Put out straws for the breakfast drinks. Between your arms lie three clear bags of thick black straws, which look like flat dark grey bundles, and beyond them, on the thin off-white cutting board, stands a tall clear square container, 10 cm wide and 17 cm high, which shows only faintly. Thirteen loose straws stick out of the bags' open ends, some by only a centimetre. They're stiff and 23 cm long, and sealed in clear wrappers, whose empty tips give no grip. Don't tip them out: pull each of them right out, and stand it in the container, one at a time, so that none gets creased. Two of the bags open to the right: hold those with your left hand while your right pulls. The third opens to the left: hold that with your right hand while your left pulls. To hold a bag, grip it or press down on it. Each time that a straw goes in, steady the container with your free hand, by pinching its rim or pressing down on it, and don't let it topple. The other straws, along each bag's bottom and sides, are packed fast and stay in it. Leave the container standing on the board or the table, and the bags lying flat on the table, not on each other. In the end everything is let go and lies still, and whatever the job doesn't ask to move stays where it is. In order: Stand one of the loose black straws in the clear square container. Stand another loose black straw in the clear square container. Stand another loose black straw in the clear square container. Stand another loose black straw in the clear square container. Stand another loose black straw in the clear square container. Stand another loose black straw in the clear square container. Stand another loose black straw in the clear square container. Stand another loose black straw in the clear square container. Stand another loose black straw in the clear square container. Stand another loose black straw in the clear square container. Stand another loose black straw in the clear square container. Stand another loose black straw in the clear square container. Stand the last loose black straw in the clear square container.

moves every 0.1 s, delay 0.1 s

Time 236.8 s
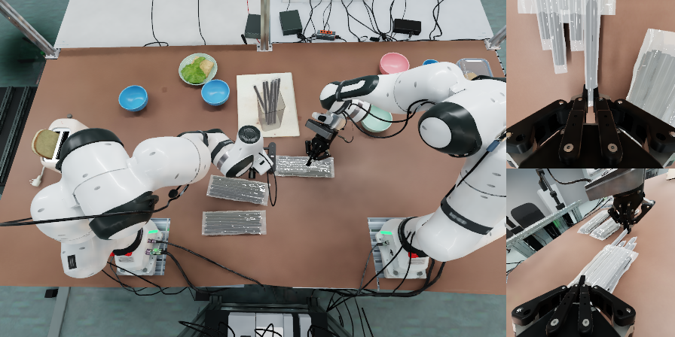C572 R553751332454555430438536569000e615618313 L492759331499600500496500400009e427611279

R509512494 L442488492
R509512494 L443486492
R509512494 L443484492
R509512494 L444481492
R509512494 L444480492
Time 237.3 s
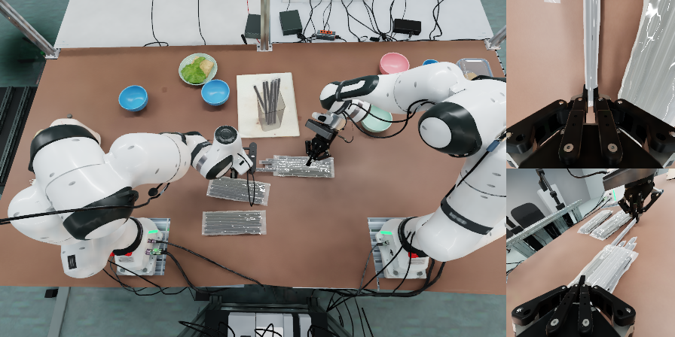C572 R553751332454555430438536569000e615618313 L473759332499600500496500400009e418605278

R509512494 L452475501
R509512494 L461472510
R509512494 L474462509
R509512494 L483454502499503499491
R506501501503499499500 L493452497500505501491
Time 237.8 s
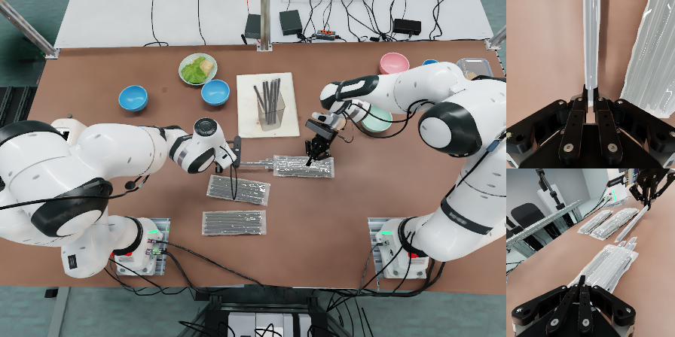C572 R553751332454555430438536569000e615618313 L460752337499600502495502400009e408600278

R503490507506499500500 L500454496502505502491
R498471519510500502500 L510452502506508505491
R493453530515500504500 L517451510509511508491
R489440539514503506500 L525446519512514510490
R487435545513505508500 L530443524514515512491
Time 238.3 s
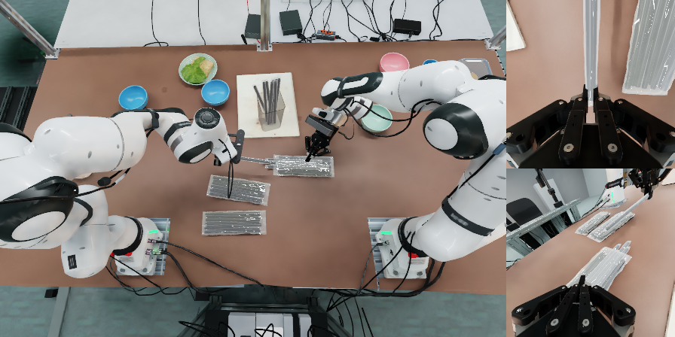C572 R552746337452559434437529572000e617615310 L463736341495600508482507402009e397596276

R490447542507508508500 L528446524514514512491
R493461537502509508500 L524450523514513511491
R496473531498509508500 L520456522513512510491
R495480530497509508500 L517459522513511510491
R494481532496509508500 L516460523514511510491
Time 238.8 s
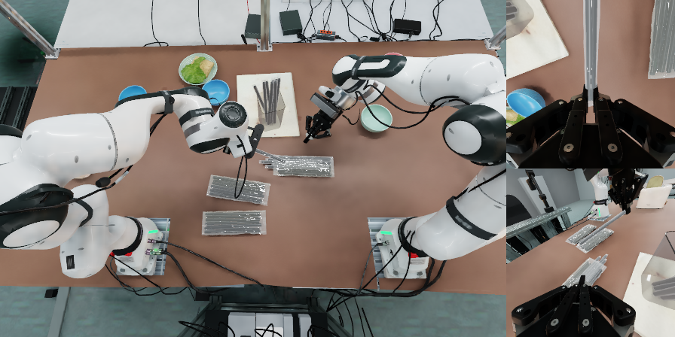C572 R548729351440558445443517580000e621609305 L475718349488596526461519410009e397596275

R492482532496509508500 L516462523513511510491
R492482533496509508500 L517462525514512510491
R491482534496509508500 L518462526514513511491
R492482532496508508500 L517464526514512510491
R492481534496509508500 L517463526514513511491
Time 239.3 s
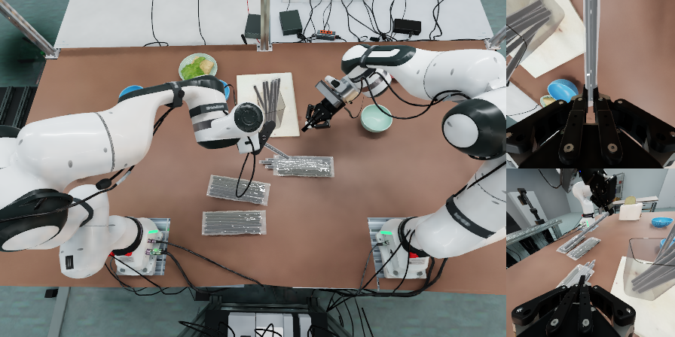C572 R545724361428550451452515586000e623611308 L483704357485590542446528421009e398596274

R492480535496509509500 L518461527515513511491
R493481533496509508500 L516464525514512511491
R492480534496509508500 L516462526515512511491
R492479535495510508500 L517460527516513511491
R492481531495508507500 L514464525515512510491
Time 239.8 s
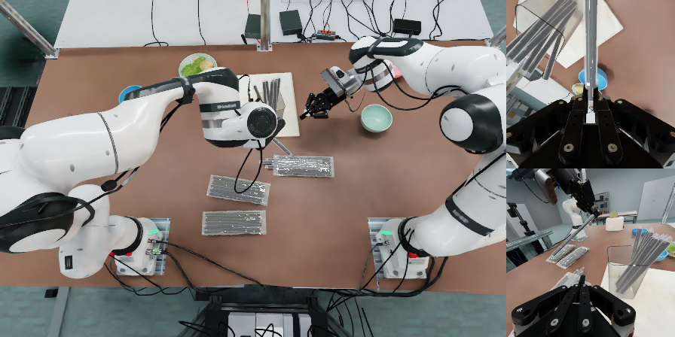C572 R543718373418540459462514591000e625614312 L490692365485581557430533436009e401597273

R490480533495509508500 L514462525515512510491
R488479536495510508500 L514460527517513511491
R489481530495508507500 L512465523515511509491
R483482530495508508500 L513463523516512510491
R475481530496508509500 L514460525517513511491
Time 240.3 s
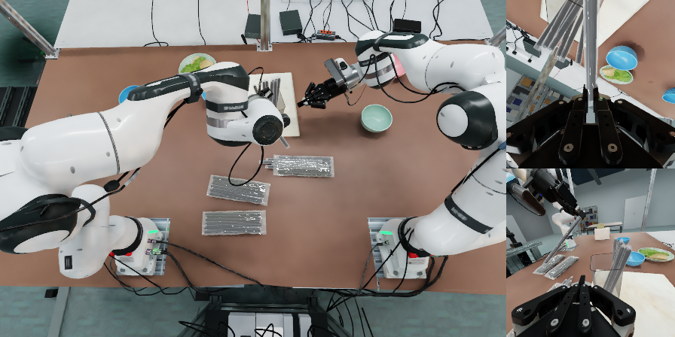C572 R540713384410531469472514595000e626616315 L496681373489568572418534455009e402597273

R478485524496506507500 L511467521514511509491
R471489519498505505500 L512466522516512509491
R463492517499505505500 L513463525518514510491
R459495512500504503500 L512461528520516511491
R458499507501502502500 L510460529521517512491
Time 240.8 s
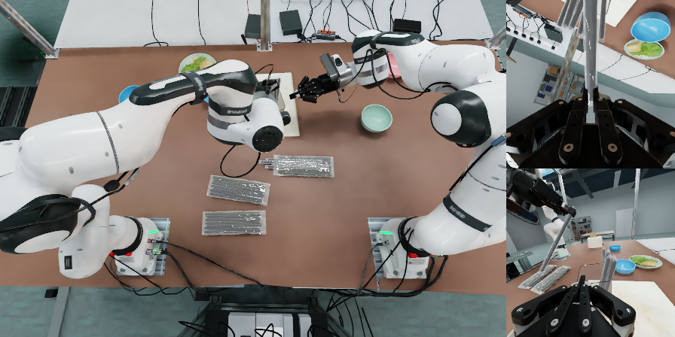C572 R531709390405522476479514597000e624619317 L500669380495553585408530475009e402597273

R470500505 L505462529521517512491
R481499505 L501467526519515512491
R490497507 L498477518514511509491
R495496508 L493482514513510508491
R496496506 L491484511513510508491
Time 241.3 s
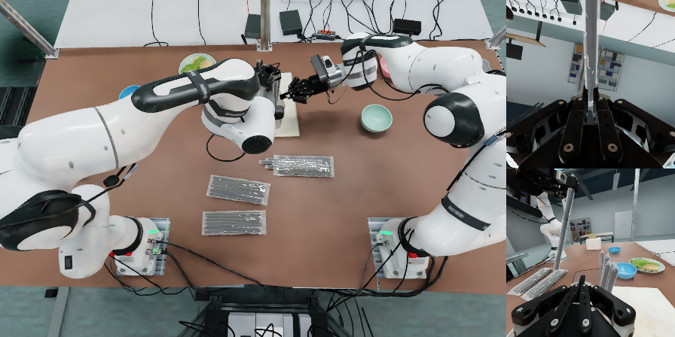C572 R523709391405521477479513597000e622621318 L503658390505532595402520498009e402597274

R497498503 L490486509512510507491
R498500501 L489488506509508504491
R498501499 L488489503508507502491
R499501499 L487489502508507501491
L486489501507507501491
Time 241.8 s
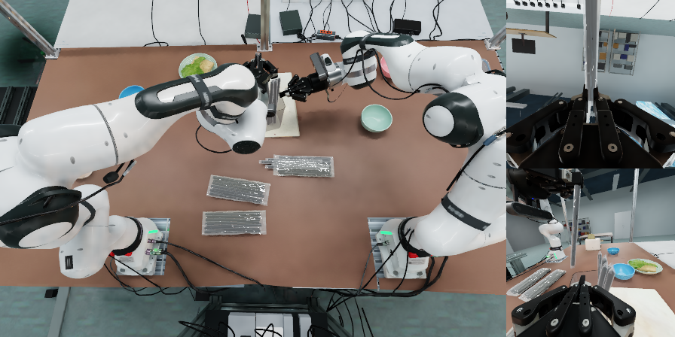C572 R522709392405521477480512597000e622622319 L502656394510520597401508509009e401597275

L485490500507506501491
L486491499506505500491
L489491497504504499491
L491491496503503498491
L493491496502503497491
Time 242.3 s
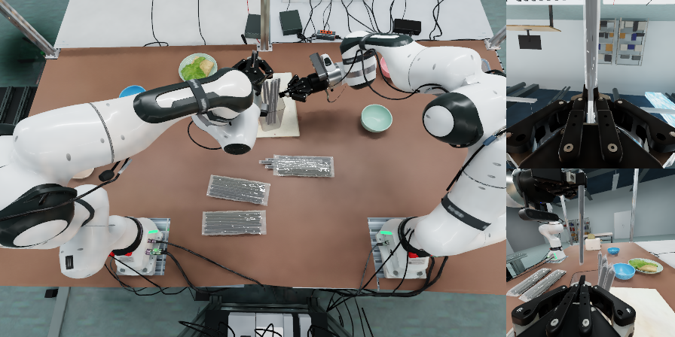C572 R522709392405521477480513597000e621622319 L500655396514515598401503514009e399596275

L493491496502503497491
L493491496502503497491
L493493496501502498491
L495495496
L498497497
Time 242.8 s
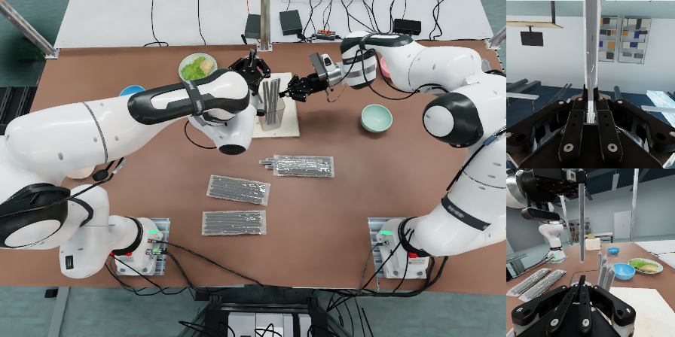C572 R522709392405521477480513597000e621622319 L498654395516513598401505515009e396596275

L501499498
L503501499
L503501500
L503501501
L502501502
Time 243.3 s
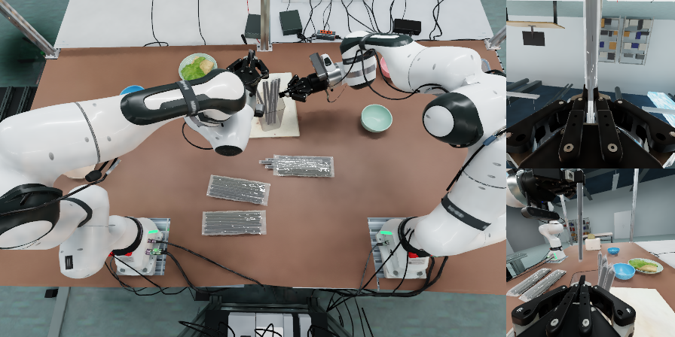C572 R522709392405521477480513597000e621622319 L497653394517513598402506516009e394595274

L501501503
L501501503
L502501502
L502500502
L502500502
R501507498499500500500 L506501504
R501514496497500499500 L510500505
R501521494496500499500 L515500508
R502527493495500499500 L520500510
R502529492495500499500 L523500512
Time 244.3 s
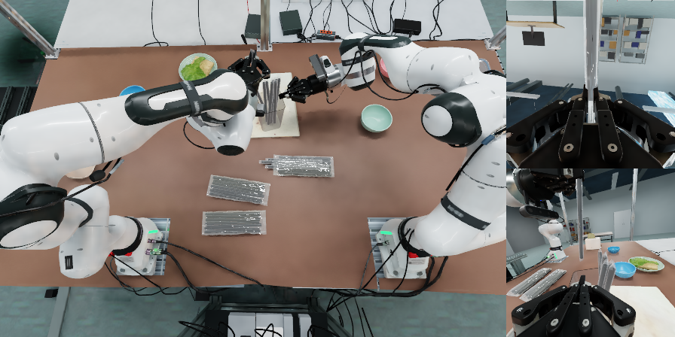C572 R522711391405521477480515597000e621623319 L499653395517512598401505516009e396596275

R503528492495500499500 L524502513
R502519494497500499500 L523503513
R503517496 L520504513
R503517496 L516506512498498499491
R503517496 L512508511497498499491
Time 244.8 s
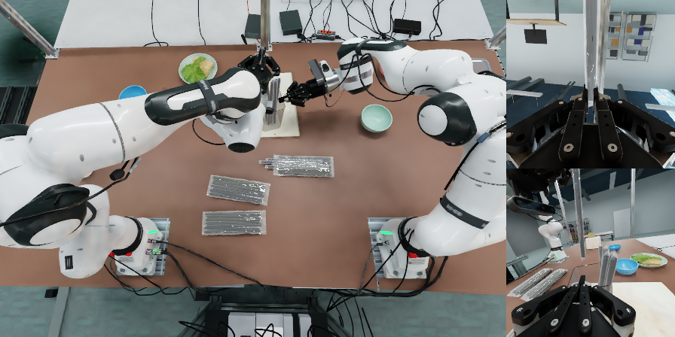C572 R522715390405520477480518596000e621625321 L506653397518511598402504517009e404598276

R503517496 L508510509497499499491
R503517496 L505512508497499498491
R503517496 L502522507497499498491
R503517496 L501531506497499499491
R503517496 L501540505
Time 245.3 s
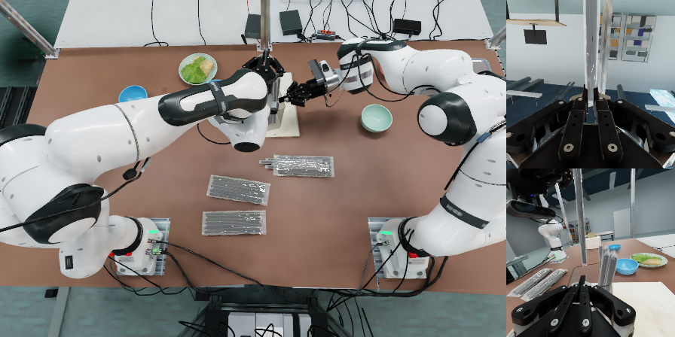C572 R522715390405520477480518596000e621625321 L509658399517511598402505517009e409600276

R503517496 L501547505
R503517496 L500550504
R503517496 L499550503
R503517496 L498549503
R503517496 L497547502
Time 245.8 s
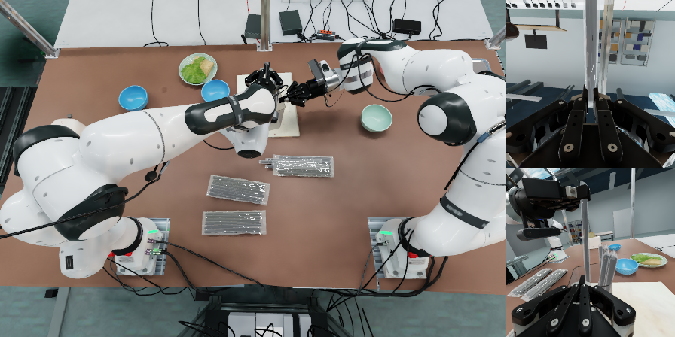C572 R522715390405520477480518596000e621625321 L510675399518513598402505517009e417604277

R503517496 L497547502
R503517496 L497545502
R503517496 L497533502
R503517496 L497529502
R503517496 L498524502
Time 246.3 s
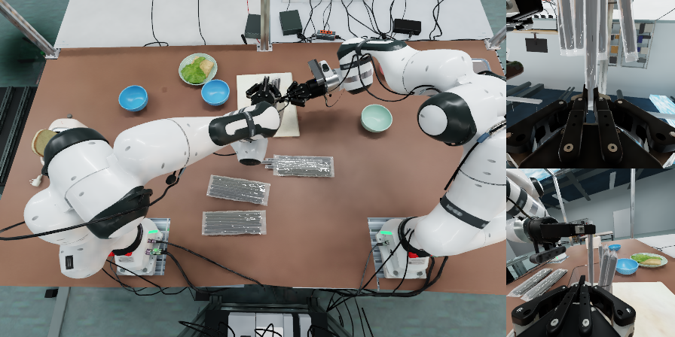C572 R522715390405520477480518596000e621625321 L510691399518513598402505517009e425610278

R503517496 L498522502
R503517496 L498519503
R503517496 L499517503
R503517496 L499515503
R503517496 L500513503
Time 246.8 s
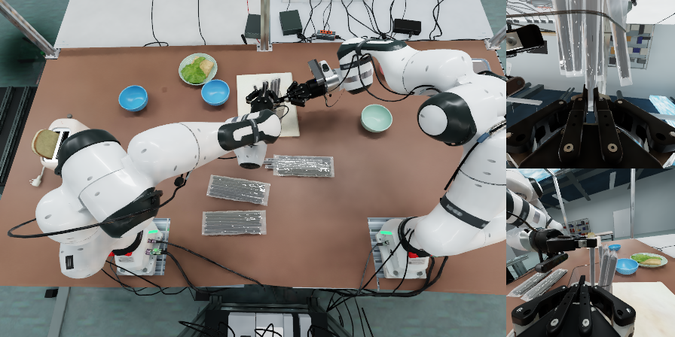C572 R522715390405520477480518596000e621625321 L509699399518513598402505517009e428613279

R503517496 L500511504
R503517496 L500511504
R503517496 L500511504
R503517496 L500510504
R503517496 L501507504
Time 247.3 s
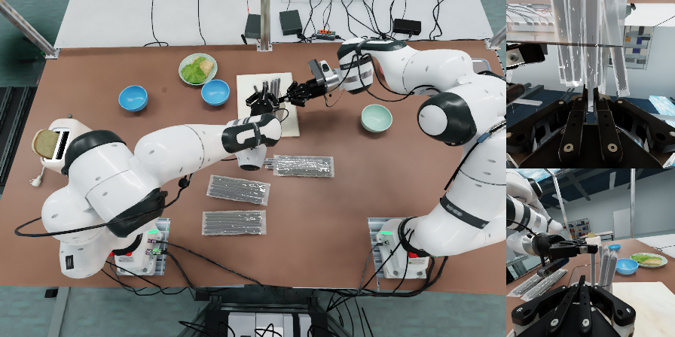C572 R522715390405520477480519596000e621625321 L509703399517513598402505517009e430614279

R503517496 L501504504
R503517496 L501502504
R503517496 L500501504
R503517496 L500502504
R503517496 L499502503
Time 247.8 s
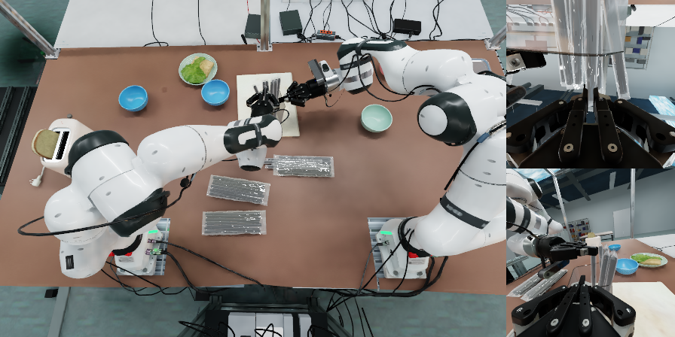C572 R522715390405520477480519596000e621625321 L509704399517513598402505517009e431615280

R503517496 L499502502
R503517496 L500501501
R503517496
R503517496
R503517496
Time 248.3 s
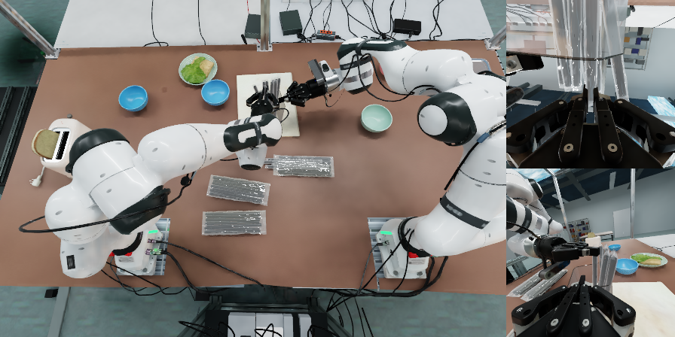C572 R522715390405520477480519596000e621625321 L509704400517513598401505516009e431616281

R503517496
R503517496
R503517496 L500499499500500500517
R503517496 L500499498500500500517
R503517496 L499499497500500500517
R503517496 L499499496500500500506
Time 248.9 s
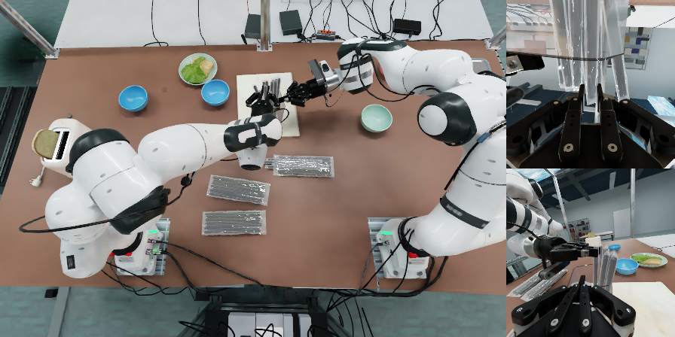C572 R522715390405520477480519596000e621625321 L509704400517513598401505516023e431616281

R503517496 L497498485
R503517496 L495496475499499499500
R503507498501499499500 L488495466494497495500
R502497500503499499500 L479493460489495492500
R502484504505499500500 L469490455483492488500
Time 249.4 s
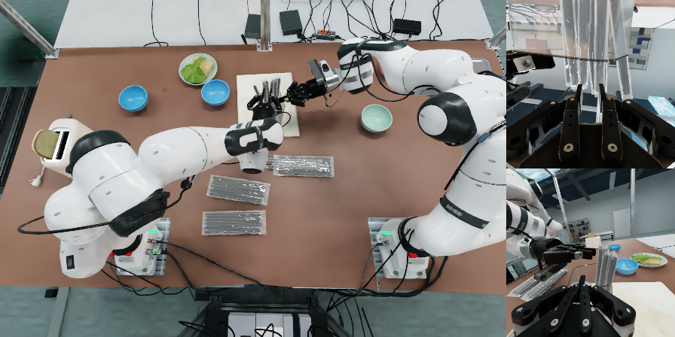C572 R522715390405520477480519596000e621624321 L511705396517513598402507517025e430614279

R502471507507499501500 L463486452478490486500
R508467508508499501500 L461488449475490485500
R515469507507499501500 L462490448474490485500
R527479505505499500500 L464494448473490487500
R537489502504498499500 L466497448473490488500
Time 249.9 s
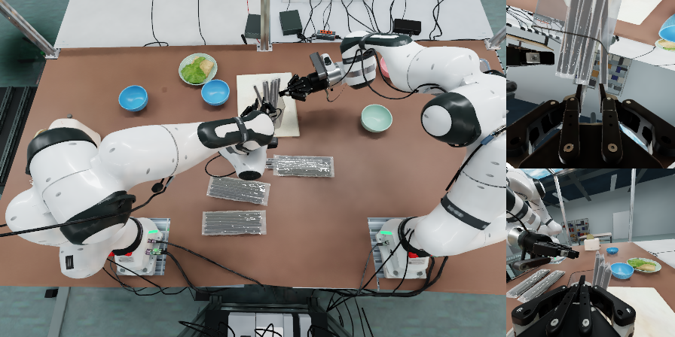C572 R523709394404520479481513597000e622622319 L503702383510533594404528500025e418605276

R543498492503495498500 L470501450474490489500
R546504483502492496500 L472503451474490489500
R540508471502489495500 L475507453474489489500
R534510463503488494500 L478508454474489490500
R525511457504487493500 L481510456474488490500
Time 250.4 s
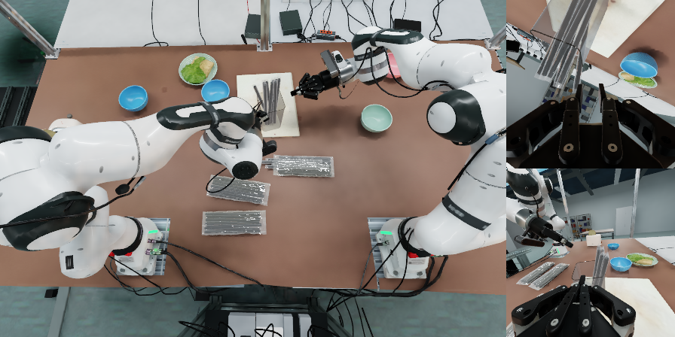C572 R535711394407526474477513596000e625621319 L494703369503559581412539475025e404598274

R520511454504487492500 L483511458474488490500
R518511452504486492500 L486514460475488490500
R516512451504486492500 L489515462476488490500
R516513452504486491500 L492518464476487491500
R517514452504487491500 L494520465476486491500
